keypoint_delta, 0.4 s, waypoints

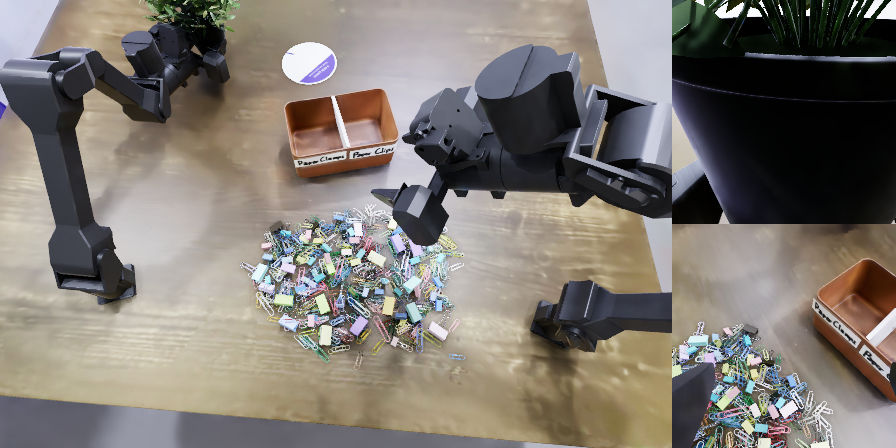R 75 400 238, -67 65 36, 48 0 88, 86. L -293 620 707, 46 11 88, 89 -1 -46, 61. Camera 678, 0 93 37, 100 0 0

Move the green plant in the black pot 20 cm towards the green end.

L500522500491501505510501496
